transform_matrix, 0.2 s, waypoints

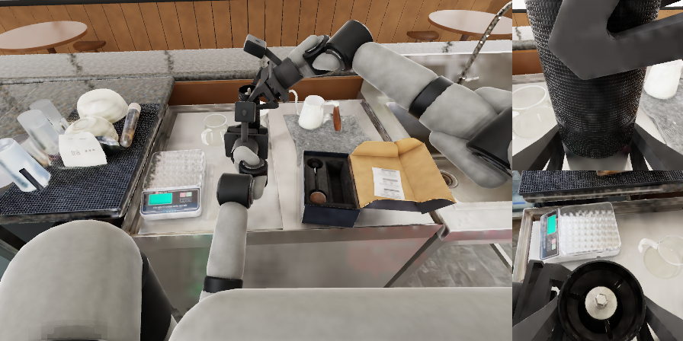R 600 80 235, 3 78 -63, 100 -5 -1, 49. L 600 78 155, 98 -11 -14, -11 -99 0, 49. Base. Camera 61 59 550, 70 1 -72, 0 -100 -2
right matrix: 0.035 0.999 0.030 0.600 0.624 -0.045 0.780 0.080 0.780 -0.008 -0.625 0.235; gripper: 0.049
left matrix: 0.138 -0.111 0.984 0.600 -0.012 -0.994 -0.111 0.078 0.990 0.003 -0.138 0.155; gripper: 0.049
base: 0.000 0.000 0.000

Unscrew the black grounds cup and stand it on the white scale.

right matrix: 0.035 0.999 0.030 0.600 0.625 -0.045 0.780 0.080 0.780 -0.008 -0.626 0.235; gripper: 0.030
left matrix: 0.136 -0.276 0.951 0.600 -0.035 -0.961 -0.274 0.078 0.990 0.004 -0.140 0.154; gripper: 0.030
